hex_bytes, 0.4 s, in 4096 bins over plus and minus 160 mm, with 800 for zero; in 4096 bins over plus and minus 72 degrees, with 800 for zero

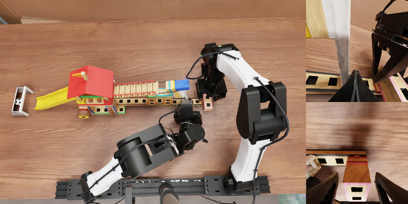R 215 820 307, 0 97 -24, 100 0 2, 55. L 145 819 295, 18 20 96, 94 -32 -11, 0. Camera 872, -1 94 34, 100 1 0

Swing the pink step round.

8098038027F67FA7FDDCC800800800800800800FFF
